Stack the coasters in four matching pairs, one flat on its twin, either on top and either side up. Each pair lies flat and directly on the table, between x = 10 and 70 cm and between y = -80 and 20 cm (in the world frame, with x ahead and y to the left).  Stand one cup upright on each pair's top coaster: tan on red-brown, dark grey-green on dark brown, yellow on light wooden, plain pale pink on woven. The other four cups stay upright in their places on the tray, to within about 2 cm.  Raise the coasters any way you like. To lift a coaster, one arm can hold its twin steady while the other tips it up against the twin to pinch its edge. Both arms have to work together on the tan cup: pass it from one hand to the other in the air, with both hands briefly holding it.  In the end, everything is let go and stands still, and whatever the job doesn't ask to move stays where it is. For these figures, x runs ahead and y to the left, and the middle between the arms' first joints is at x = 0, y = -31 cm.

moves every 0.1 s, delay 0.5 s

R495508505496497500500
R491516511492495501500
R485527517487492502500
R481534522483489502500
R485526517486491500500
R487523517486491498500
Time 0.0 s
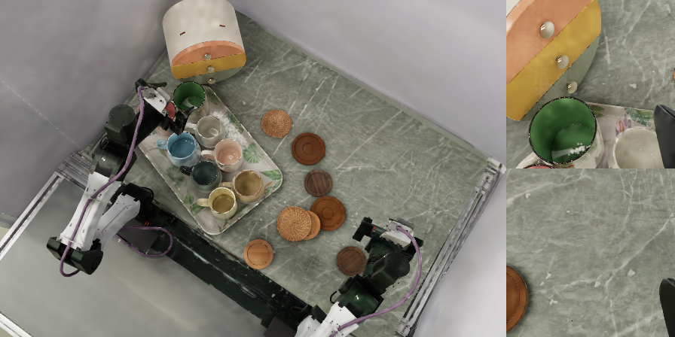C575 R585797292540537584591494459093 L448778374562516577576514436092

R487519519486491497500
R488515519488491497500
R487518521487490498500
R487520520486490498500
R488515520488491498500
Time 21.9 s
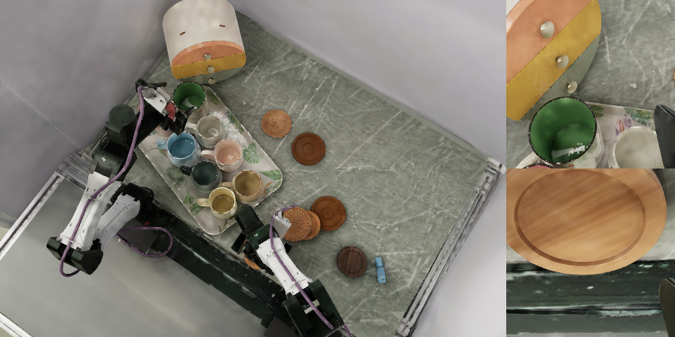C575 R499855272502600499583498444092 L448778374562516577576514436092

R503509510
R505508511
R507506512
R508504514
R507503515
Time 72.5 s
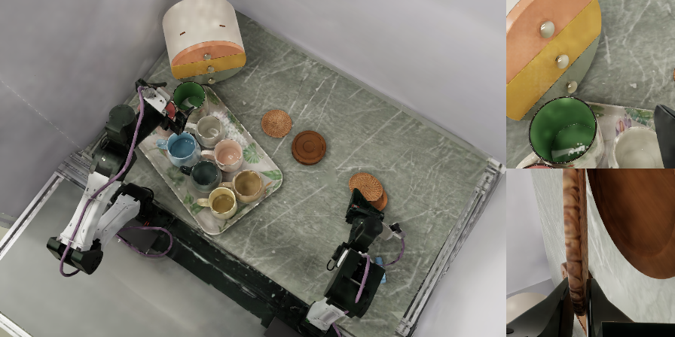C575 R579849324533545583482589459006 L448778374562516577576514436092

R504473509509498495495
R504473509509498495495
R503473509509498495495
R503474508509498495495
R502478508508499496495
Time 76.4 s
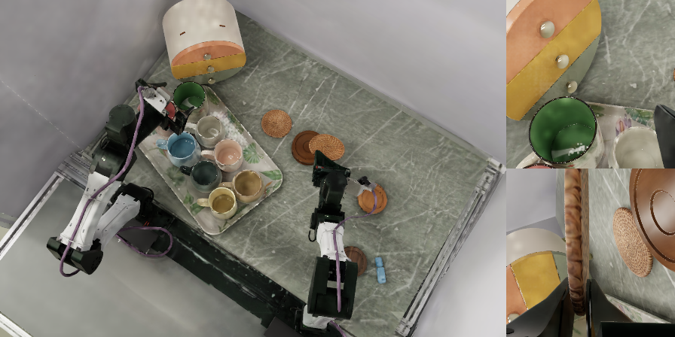C575 R547831352516544588491590457006 L448778374562516577576514436092

R477513520494499500495
R476515519493499500495
R477516519493499499495
R473516525493499499495
R476516518493499499495
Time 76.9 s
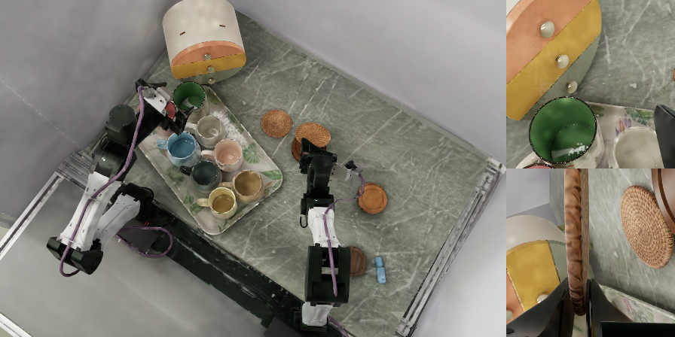C575 R535831363510546588493589455006 L448778374562516577576514436092

R475519517493499499495
R478522518493500499495
R478522521493500499495
R478526517493500499495
R483528511493500499495
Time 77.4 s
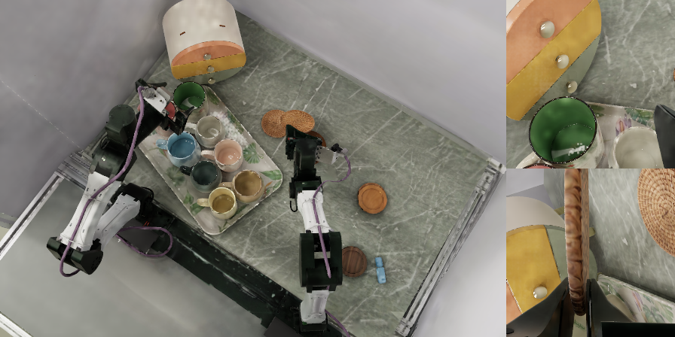C575 R523831373504548588496588452006 L448778374562516577576514436092

R489527507494501499495
R496527504495502499495
R499525501496502499495
R501522500497502498495
R501519500498502498495
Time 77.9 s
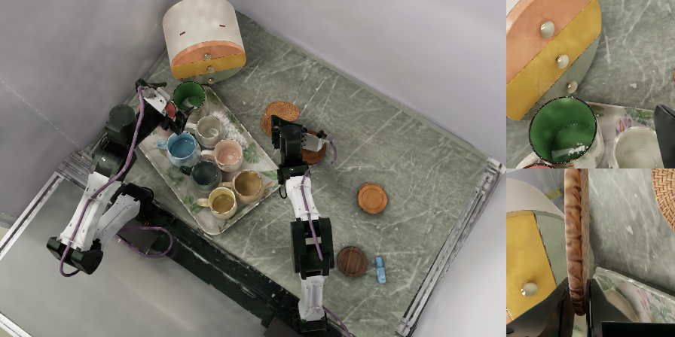C575 R513835381500550586497586450006 L448778374562516577576514436092

R500518500498502499495
R500518500499502499495
R501519500498502499495
R501517499498502499495
R501516499498502499495
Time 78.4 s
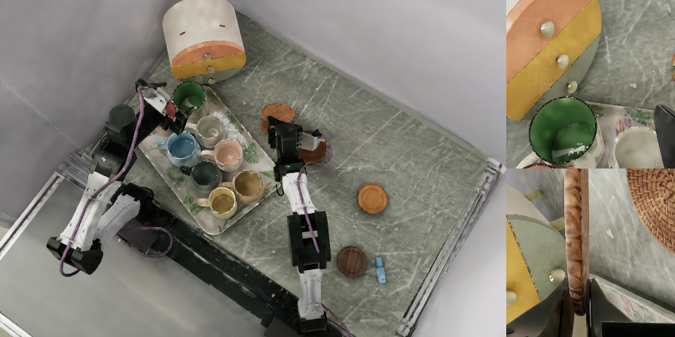C575 R512841382500553585498585447006 L448778374562516577576514436092

R501513499499502499495
R501512498
R501512498498502499495
R501513497498502499495
R501514497497502498495
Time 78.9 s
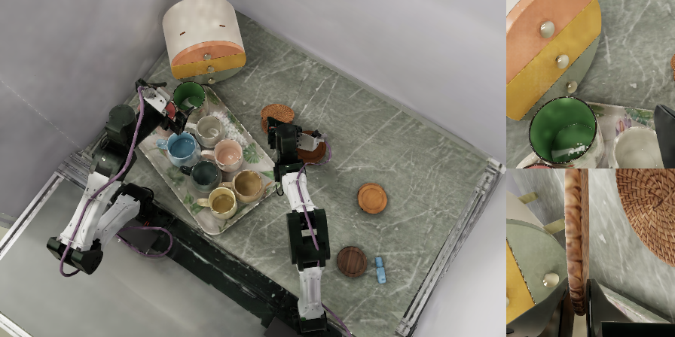C575 R512844382500553585498585447006 L448778374562516577576514436092

R501511497498502499495
R500508497
R501504498
hold
hold
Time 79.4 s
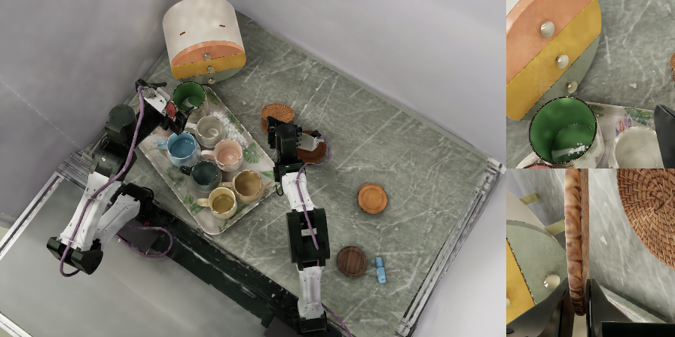C575 R512844382500553585498585447006 L448778374562516577576514436092

hold
hold
R500504498 L506505495501506503460
R499508495 L512510490502511506460
R499512493 L518516484503517509460
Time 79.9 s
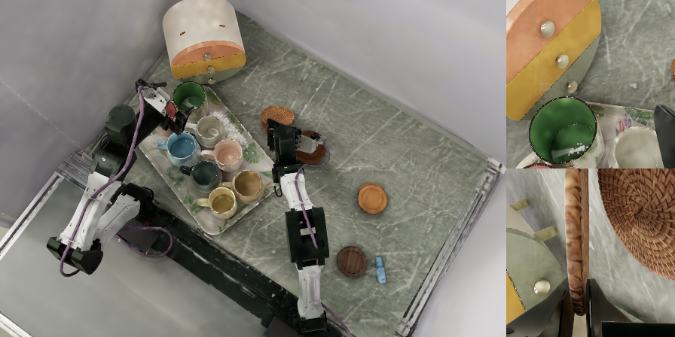C575 R512847382502554584497584446006 L448778374562516577576514436092

R498514493 L522522480504522512473
R498514493 L526527476504525514477
R497517491 L527528475504527515489
R497516492 L527528474504527515500
R498515493496499499495 L527528474504527514500
R498515494495499499517 L527531474503527515500
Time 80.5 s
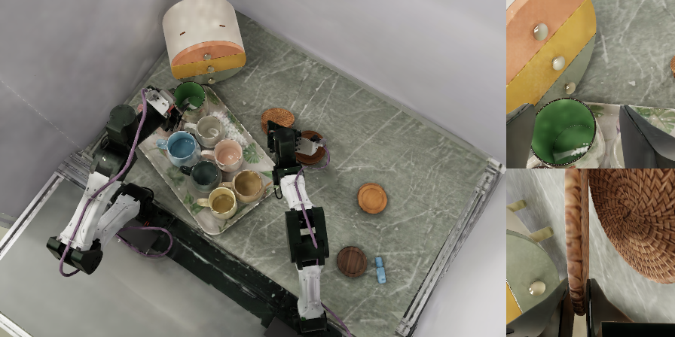C575 R513848381502553585497585447006 L451780372568517571569520430038

R498515493495499499517 L526532473503527515500
R498515494495499499515 L525532473503527515500
R498512494495499499500 L524531472503527515500
R498507490497499499500 L523530472503527515500
R499502486 L523529472503527514500
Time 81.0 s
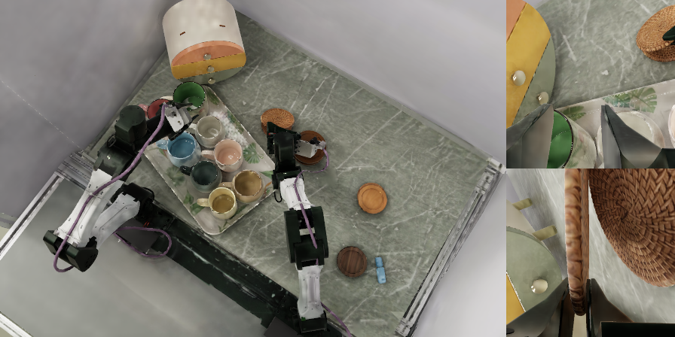C575 R512849380502550586496586450006 L460786365582525551542534416027

R499498482 L522525472504527514500
R499486485 L521521472505527513500
R499476485 L521517472505527512500
R499466489 L521514472505527511500
R500455490503499499500 L521516472505527511500
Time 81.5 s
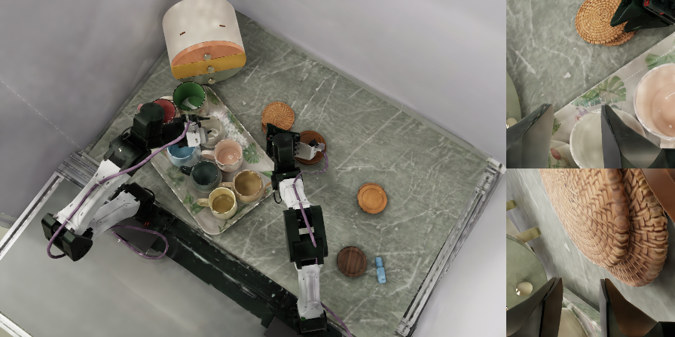C575 R512855376502556583498583444021 L470797357588539527509542409027

R501444491504499499500 L520518471504527511500
R508443487504497495521 L519518471504527511500
R514448482504495490521 L519517471504527511500
R523460474503492484515 L519516472504526511500
R528469468502490480500 L518516472503526512500
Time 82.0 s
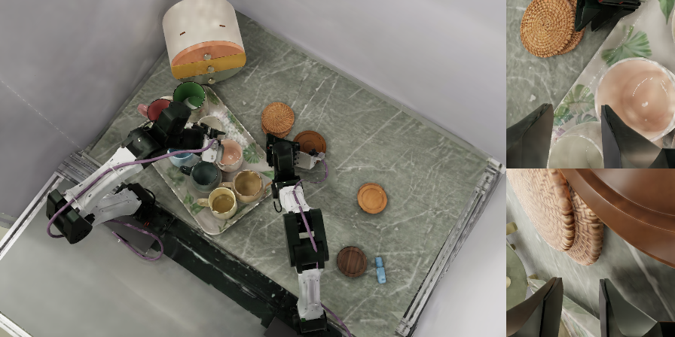C575 R512855370502558582498582442021 L478806350584554503475544414027

R526476476502492483500 L510511478502519509500
R528474477503491482500 L509512480502519509500
R527472476504489480500 L508514479502519510500
R522476478503490483500 L507511482502517509500
R525472477504490482500 L508514480502518510500
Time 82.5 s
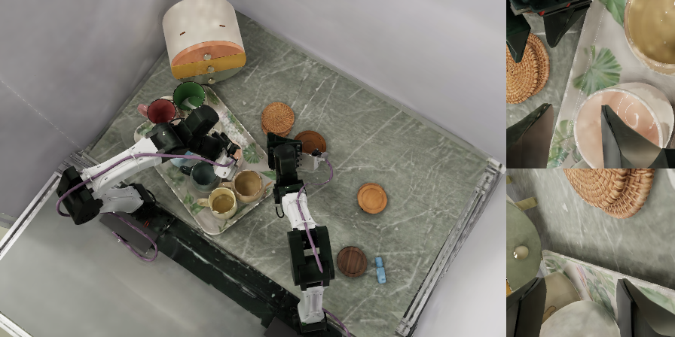C575 R515842362503556583510582444042 L487813342573566482444543429027

R525470477504489481500 L507515479503519511500
R520476478503490484500 L506512482502516509500
R524474476503489482500 L507514480502517511500
R525474475503488481500 L505516480502518512500
R521479477502489483500 L504512483501516510500
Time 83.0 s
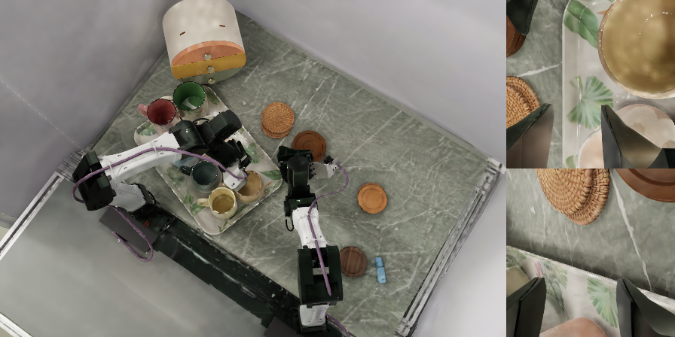C575 R524838353507556583531578445042 L493818337561574471427539444027

R523477475503489482500 L503513482501516511500
R523476474503487480500 L500514482501516511500
R520481476502489484500 L500509484501513509500
R523478475502489482500 L496507486500510507500
R524478473502488480500 L490503491499505506500
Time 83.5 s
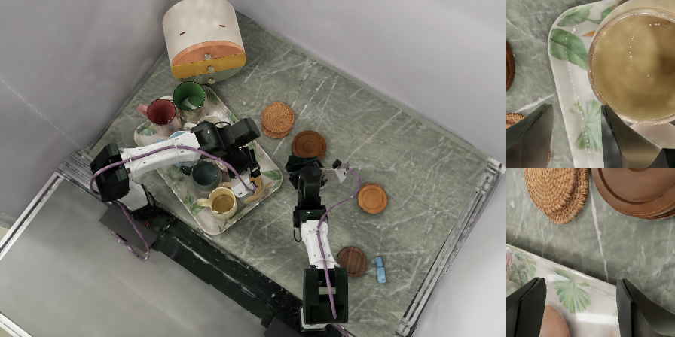C575 R533834343510554583551569449042 L500823331547580464414533462027

R519483476502489483500 L490500494499503505500
R521481474502488482500 L492500494498502504500
R522480473502487480500 L492500494498502504500
R518484476501489483500 L493500494498502504500
R520482473501488482500 L495501495498502503500
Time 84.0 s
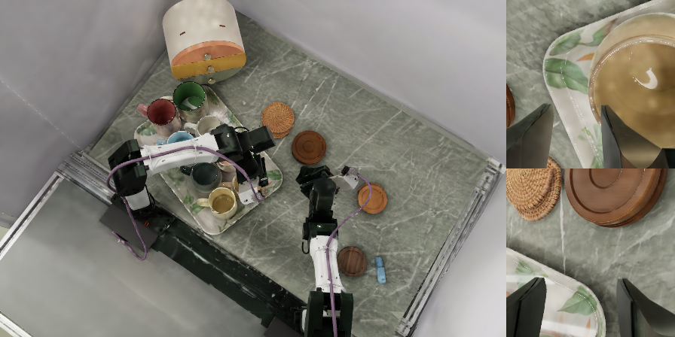C575 R542829334512552585569557455042 L502827328537584461408528474027

R521482472501487480500 L498501496
R517487476501488484500 L499501497
R519485473501488482500 L500501497
R518484474501486481500 L501499498
R516487476500488483500 L501499498
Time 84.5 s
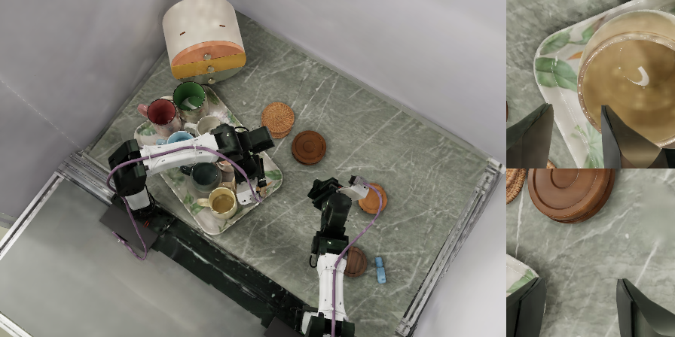C575 R550824325515549586582542462042 L501826328534585460406525475027

R515486477501488484500
R510488480501488485500
R510490480500488487500
R509489483501490488500
R504490488501490491500
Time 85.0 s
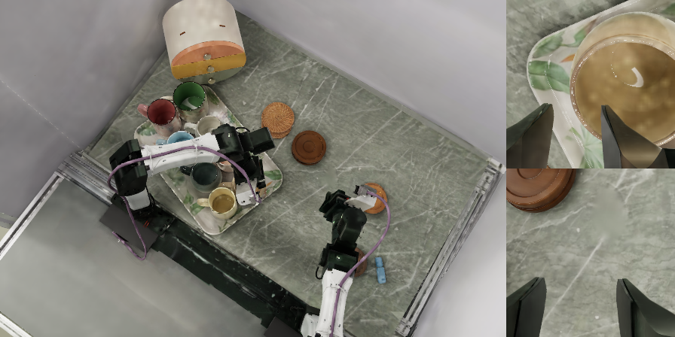C575 R560820315517547587592524469042 L500827327532586459406524476027

R502491491501491492500
R501491492502492493500
R502490492502493493500
R503489492503493494500
R503490492503494494500
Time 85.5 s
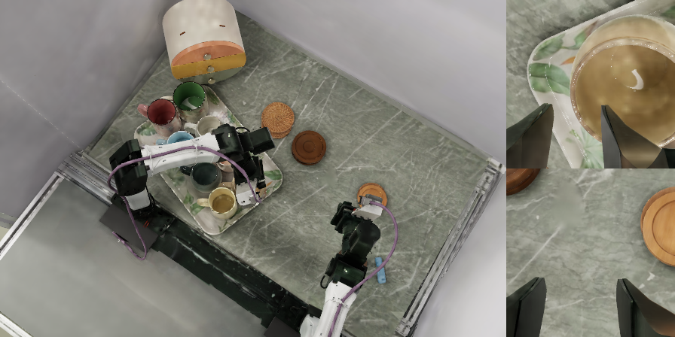C575 R565817308516546587597510477042 L500827327532585458406524476027

R503490492502494494500
R500491495503494496500
R498492497503495497500
R497492499503496498500
R497492499503496498500
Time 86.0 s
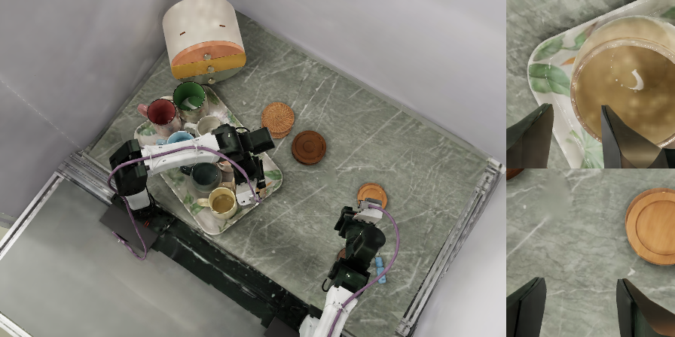C575 R568816305515545588598503481042 L500827327532585458406524476027

R497492499503496499500
R497492499503496499500
R497493500503497499500
R498496500
R499498500
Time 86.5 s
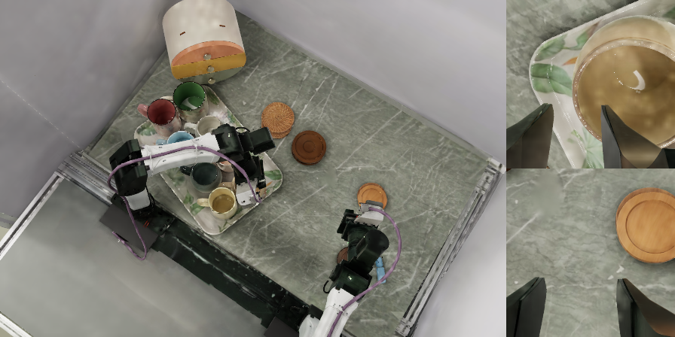C575 R568816304515545588599501483042 L500826327533585459406524476027

hold
hold
hold
hold
L502508501
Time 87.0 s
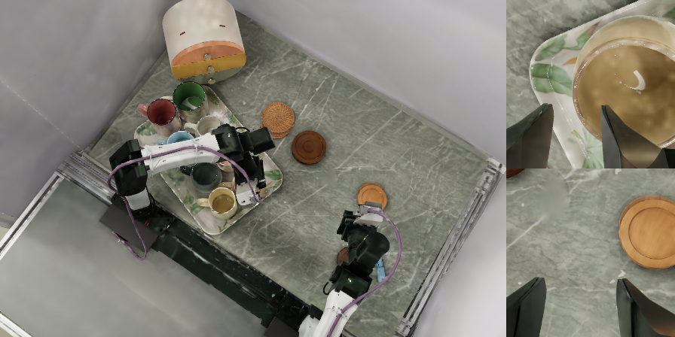C575 R567814304512543590599500487042 L500826327533585459406524476027

L504516502
L506523502
L508527502
L509528502
L510529502
L510527502
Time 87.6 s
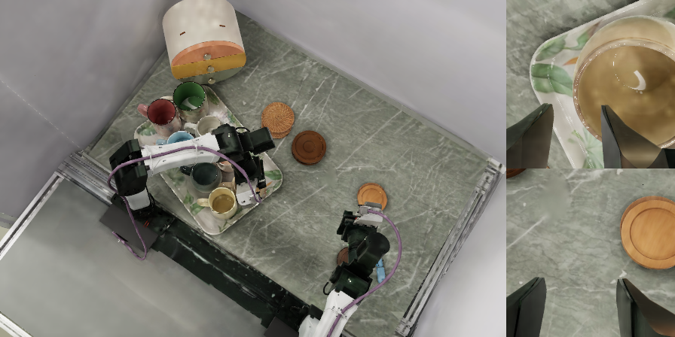C575 R567814304512543590599500487042 L501827327533585459406525476027

L510526502
L507519501
L504513501
L502508500
L501507500
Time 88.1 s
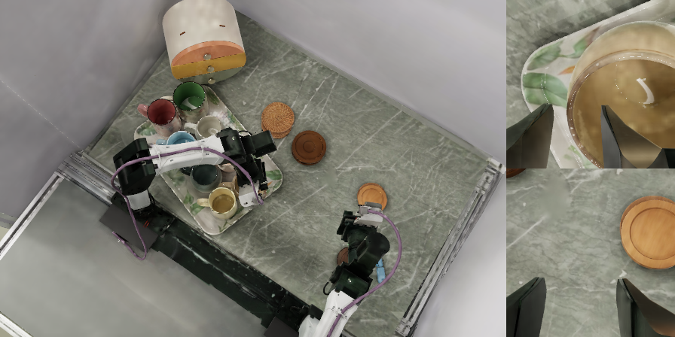C575 R567814304512543590599500487042 L503835327533585459406525476027

L500507499500499502472
L500508499500499502472
L499507499500499502483
L498507499499499502495
L499507499499499502495
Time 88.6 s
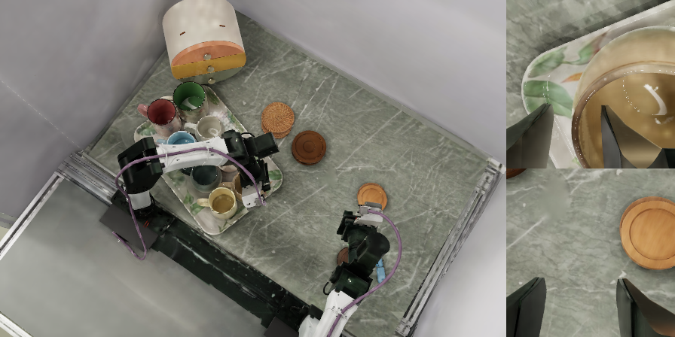C575 R567814304512542590599500487042 L504838328534585459406526476027

L498507499500500502495
L498507499
L498506499
L498499499
L497493499
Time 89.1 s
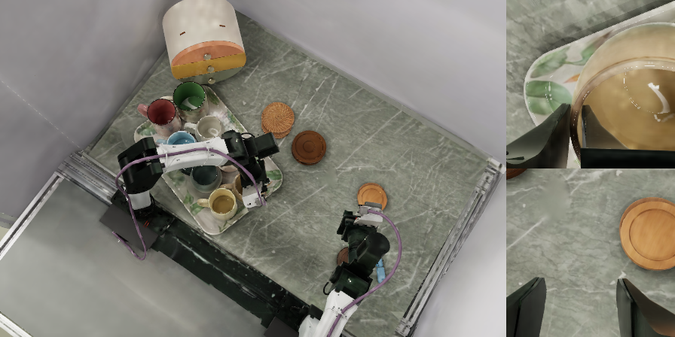C575 R567814304512542590599500487042 L505839328535585459407526476005

L497482499
L497471499
L498464499
L498457500
L500460502
L500467502500499497495
